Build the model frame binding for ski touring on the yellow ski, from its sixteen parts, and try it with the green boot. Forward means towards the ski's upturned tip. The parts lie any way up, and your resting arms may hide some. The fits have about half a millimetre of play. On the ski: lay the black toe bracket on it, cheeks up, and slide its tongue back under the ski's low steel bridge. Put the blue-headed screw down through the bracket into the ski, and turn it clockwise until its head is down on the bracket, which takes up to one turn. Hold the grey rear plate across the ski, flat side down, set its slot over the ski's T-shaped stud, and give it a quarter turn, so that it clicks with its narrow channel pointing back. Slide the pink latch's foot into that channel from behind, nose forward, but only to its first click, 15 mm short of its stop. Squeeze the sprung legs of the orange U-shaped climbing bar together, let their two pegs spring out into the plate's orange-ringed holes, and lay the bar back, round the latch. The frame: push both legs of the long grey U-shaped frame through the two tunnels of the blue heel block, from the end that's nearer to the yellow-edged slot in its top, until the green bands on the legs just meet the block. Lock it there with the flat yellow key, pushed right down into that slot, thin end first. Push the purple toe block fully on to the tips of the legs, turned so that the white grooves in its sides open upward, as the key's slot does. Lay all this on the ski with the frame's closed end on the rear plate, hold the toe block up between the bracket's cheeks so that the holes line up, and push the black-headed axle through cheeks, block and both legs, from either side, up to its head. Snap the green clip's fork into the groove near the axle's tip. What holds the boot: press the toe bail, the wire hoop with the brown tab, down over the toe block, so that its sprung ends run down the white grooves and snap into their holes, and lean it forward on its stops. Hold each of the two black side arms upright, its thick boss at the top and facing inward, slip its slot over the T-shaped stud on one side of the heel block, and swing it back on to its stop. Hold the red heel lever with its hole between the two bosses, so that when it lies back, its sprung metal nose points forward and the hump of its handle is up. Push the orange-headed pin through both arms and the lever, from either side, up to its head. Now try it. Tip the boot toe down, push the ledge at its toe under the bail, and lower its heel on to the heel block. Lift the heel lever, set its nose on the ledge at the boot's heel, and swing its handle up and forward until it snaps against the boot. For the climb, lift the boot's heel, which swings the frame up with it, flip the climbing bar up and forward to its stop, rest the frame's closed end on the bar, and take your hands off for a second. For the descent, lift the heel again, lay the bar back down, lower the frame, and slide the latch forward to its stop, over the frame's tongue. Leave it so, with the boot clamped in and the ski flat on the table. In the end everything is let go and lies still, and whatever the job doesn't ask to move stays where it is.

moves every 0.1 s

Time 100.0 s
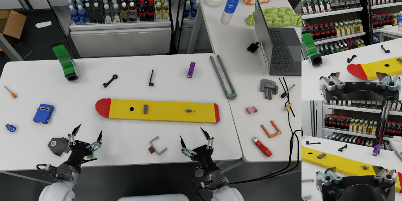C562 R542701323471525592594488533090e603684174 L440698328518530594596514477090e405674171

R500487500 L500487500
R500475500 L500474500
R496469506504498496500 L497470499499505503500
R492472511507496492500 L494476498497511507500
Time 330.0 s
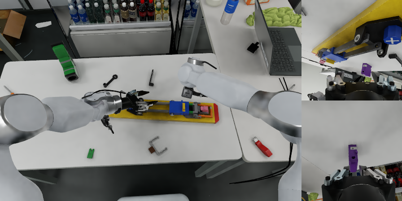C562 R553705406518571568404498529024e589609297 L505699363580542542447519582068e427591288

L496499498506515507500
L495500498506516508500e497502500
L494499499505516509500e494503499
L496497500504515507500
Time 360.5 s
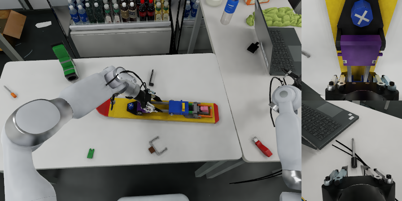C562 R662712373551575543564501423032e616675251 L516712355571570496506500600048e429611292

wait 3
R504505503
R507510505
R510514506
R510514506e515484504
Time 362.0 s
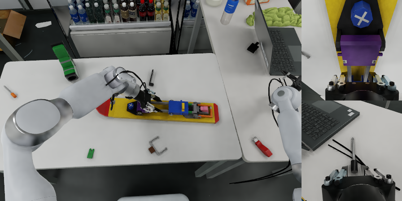C562 R669721377551575543564501423032e623666254 L516712355571571496507500600048e429611292

R503504503
R502503503e504493504
R500501502e504494502
hold
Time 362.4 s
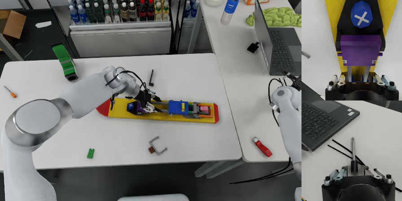C562 R669722378551575543564501423032e624664255 L516712355571571496507500600048e429611292

hold
hold
R500499501499500500475
R500499500499500500475
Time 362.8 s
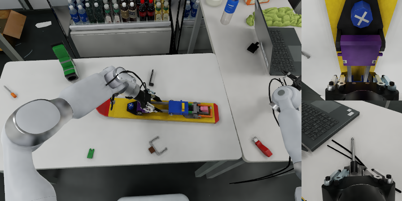C562 R670722378551575542564500423019e624664255 L516712355571571496507500600048e429611292

R499500501500500500485
R498501500500500500491
R498501500500500500491
R499501500500500500491
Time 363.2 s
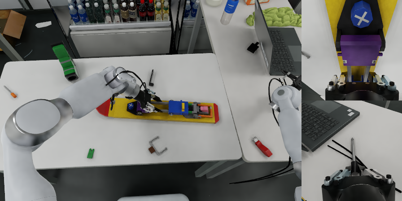C562 R669722378551575542563500423016e624664255 L516712355571571496507500600048e429611292

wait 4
R500487500
R500474500
R489465493502497501490
R477463485503496503490e525490471
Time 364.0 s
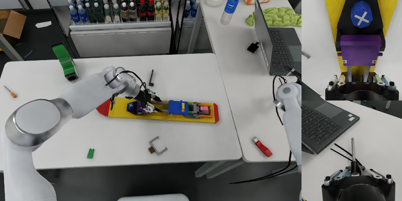C562 R666713375549576543564502424016e627663252 L516712355571571496507500600048e429611292

R471475480503495503490e526490468
R470485481503494502490
R469493479502495503490
R481494486501497502490
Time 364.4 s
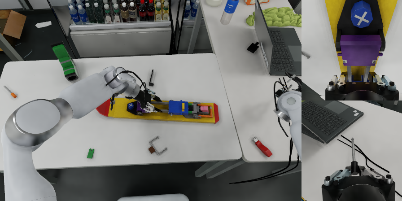C562 R655707367543576549569508428016e635660240 L516712355571571496507500600048e429611292

R481493487502497502490e515487484
R475494483502497503490e517483479
R471494480502495502490
R479497487501496501490
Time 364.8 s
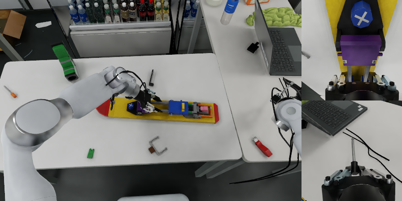C562 R645705360537577552572512431016e641656233 L516712355571571496507500600048e429611292

R479496488501497502490
R473495485502497503490
R468495483502496503490
R478498488501497502490
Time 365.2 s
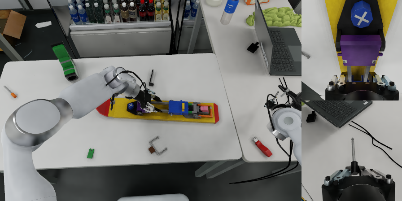C562 R635704354532577556574517435016e643654228 L516712355571571496507500600048e429611292

R479497490502497502490
R473497487502496503490
R466497485502495503490
R477498490501497502490
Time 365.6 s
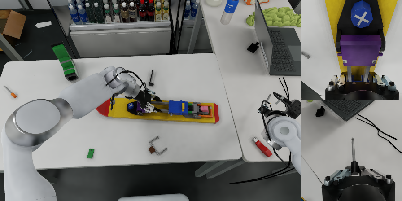C562 R624703349526577559576521439016e645652224 L516712355571571496507500600048e429611292

R477498491501497502490
R472497489502497502490
R465498486502496503490
R477499490502497502490
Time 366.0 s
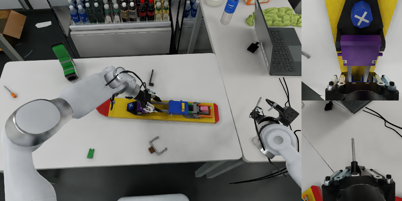C562 R613703344521576562577526442016e645652221 L516712355571571496507500600048e429611292

R478498491502497502490
R472498489502496503490
R465498487502495504490
R477499491501497502490
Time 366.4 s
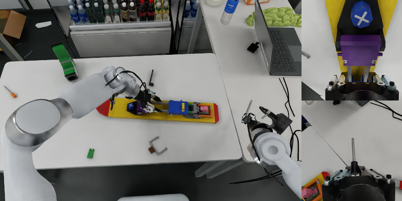C562 R603702340515575564579530447016e645653219 L516712355571571496507500600048e429611292

R477499492501497502490
R470499490502497503490
R464500487502496503490
R475501491501497502490
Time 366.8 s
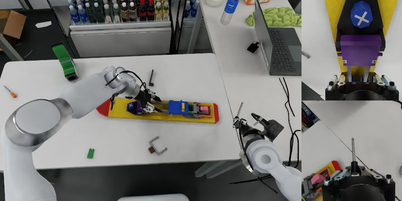C562 R592702336509574567580534451016e644655218 L516712355571571496507500600048e429611292

R475500491501497503490
R470499490502496503490
R464501487502495503490
R476501491501497503490
